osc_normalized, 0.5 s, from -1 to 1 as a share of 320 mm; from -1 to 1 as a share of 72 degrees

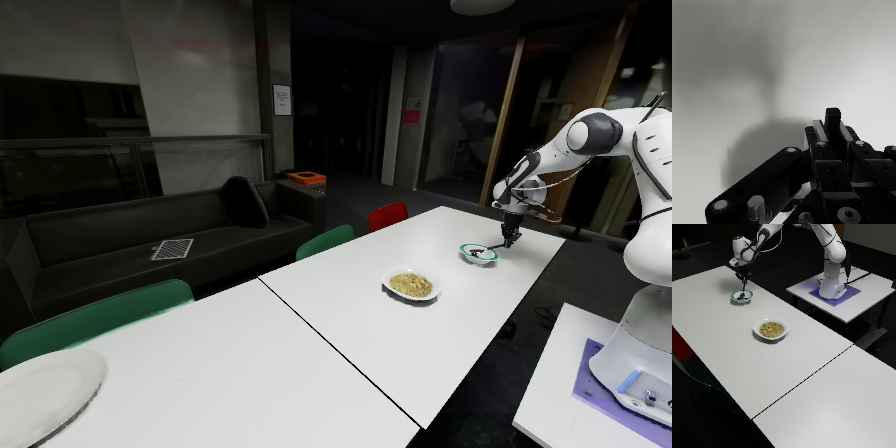R 411 -492 90, -5 -3 -100, -69 72 1, 11. Camera 154 828 609, 67 -64 -38, -68 -73 3

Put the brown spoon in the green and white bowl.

[0.002, 0.001, -0.001, 0.002, 0.000, -0.004, 0.99]
